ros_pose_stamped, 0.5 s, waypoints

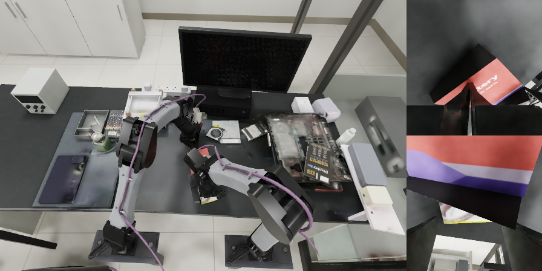R 173 -54 18, 13 3 -99, 26 -97 1, 77. L 376 3 38, -15 -53 -84, -34 -77 55, 0. Camera -90 -34 834, 56 1 -83, 3 -100 1
right_pose: {position: {x: 0.1730, y: -0.0537, z: 0.0183}, orientation: {x: -0.989, y: -0.131, z: -0.065, w: 0.006}}
right_gripper: {position: 0.0773}
left_pose: {position: {x: 0.3763, y: 0.0031, z: 0.0384}, orientation: {x: 0.940, y: -0.186, z: -0.024, w: 0.286}}
left_gripper: {position: 0.0000}

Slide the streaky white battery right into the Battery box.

right_pose: {position: {x: 0.1592, y: -0.0591, z: 0.0351}, orientation: {x: -0.996, y: -0.007, z: -0.082, w: 0.040}}
right_gripper: {position: 0.0562}
left_pose: {position: {x: 0.3690, y: 0.0127, z: 0.0150}, orientation: {x: 0.948, y: -0.186, z: -0.042, w: 0.255}}
